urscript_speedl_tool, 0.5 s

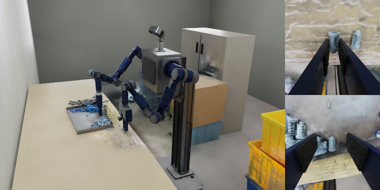R -328 811 1821, 1 100 0, -16 0 99, 49. L -117 829 1584, 0 100 0, -38 0 92, 14. Base. Head 0 54. Camera 857, 0 34 94, 100 0 0

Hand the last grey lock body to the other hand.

speedl(in_tool([0.002, 0.005, -0.003, -0.04, 0.03, -0.06]), a=5) # right
rq_move(183) # right
speedl(in_tool([0.003, -0.002, 0.001, 0.00, 0.01, 0.00]), a=5) # left
rq_move(255) # left
set_base([0.000, 0.000, 0.000])
set_head([0.00, 0.00])
